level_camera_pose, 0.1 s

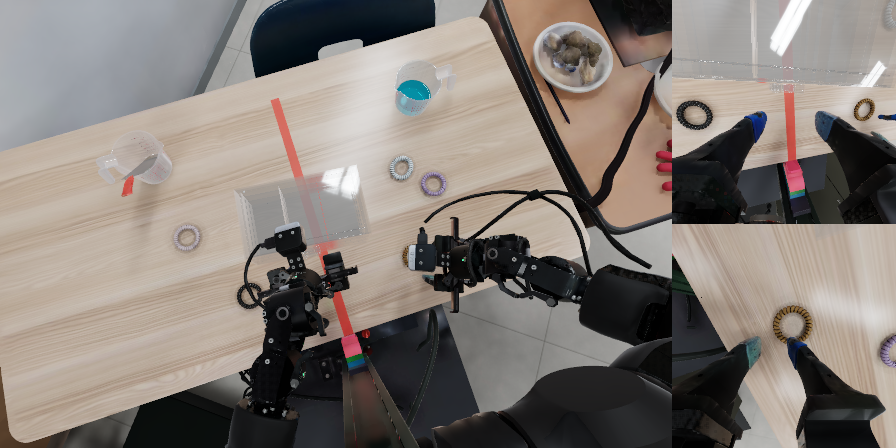R 176 732 72, -38 93 2, 7 1 100, 29. L -38 677 68, 10 92 39, 95 -20 23, 56. Camera 768, 0 98 21, 100 0 0
R544683268462593502507501600029 L491669267510592539595480523056

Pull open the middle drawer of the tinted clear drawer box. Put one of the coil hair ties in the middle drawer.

R542686268462592502507501600030 L489675270510592538596481521057
